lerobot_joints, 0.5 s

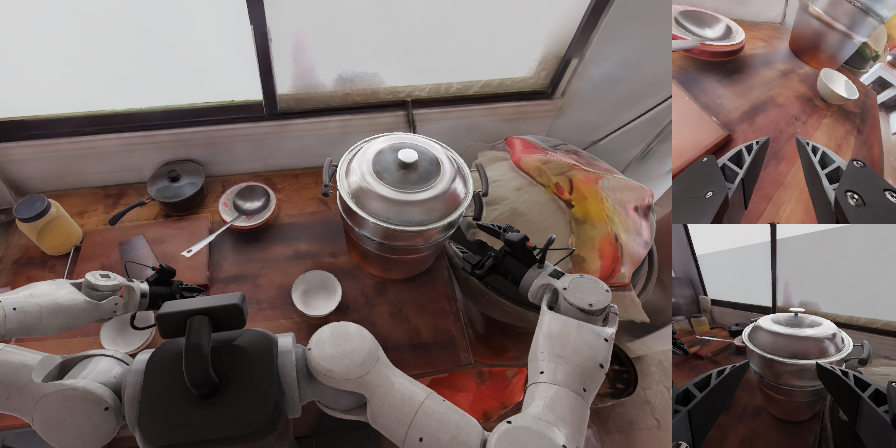R joints -18 46 7 -96 89 -4 66, 257 -508 355, 85 47 -26, 49 -87 2, 80. L joints 128 25 -91 -124 -93 2 -18, 323 133 100, 27 -72 -64, -75 -57 33, 31. Camera -202 -165 1073, 59 -7 -80, -12 -99 0
{"right_j1.pos": -17.8, "right_j2.pos": 46.4, "right_j3.pos": 7.2, "right_j4.pos": -96.4, "right_j5.pos": 88.7, "right_j6.pos": -3.9, "right_j7.pos": 66.3, "right_grip.pos": 100, "left_j1.pos": 127.9, "left_j2.pos": 25.2, "left_j3.pos": -91.3, "left_j4.pos": -124.2, "left_j5.pos": -92.9, "left_j6.pos": 1.9, "left_j7.pos": -17.5, "left_grip.pos": 39}

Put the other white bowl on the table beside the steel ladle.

{"right_j1.pos": -17.8, "right_j2.pos": 46.4, "right_j3.pos": 7.2, "right_j4.pos": -96.4, "right_j5.pos": 88.7, "right_j6.pos": -3.9, "right_j7.pos": 66.3, "right_grip.pos": 100, "left_j1.pos": 100.4, "left_j2.pos": 27.2, "left_j3.pos": -54.2, "left_j4.pos": -110.2, "left_j5.pos": -89.8, "left_j6.pos": -8.4, "left_j7.pos": -41.3, "left_grip.pos": 46}
